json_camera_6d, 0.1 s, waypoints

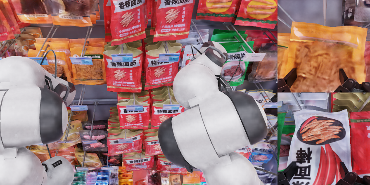R 280 -121 1124, -1 -37 93, -100 1 -1, 88. L -401 -80 1107, -3 -42 91, -100 2 -2, 88. Camera 2076, 1 -70 -72
{"right": {"position": [0.280, -0.121, 1.124], "rotation": [0.005, 0.929, 0.370, -1.000, 0.010, -0.010], "gripper": 0.088}, "left": {"position": [-0.401, -0.080, 1.107], "rotation": [0.004, 0.906, 0.424, -1.000, 0.015, -0.024], "gripper": 0.088}}

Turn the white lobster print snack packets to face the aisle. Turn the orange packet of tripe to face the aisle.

{"right": {"position": [0.277, -0.132, 1.131], "rotation": [-0.001, 0.928, 0.372, -0.999, 0.013, -0.035], "gripper": 0.088}, "left": {"position": [-0.408, -0.086, 1.117], "rotation": [0.003, 0.908, 0.418, -0.999, 0.020, -0.035], "gripper": 0.088}}
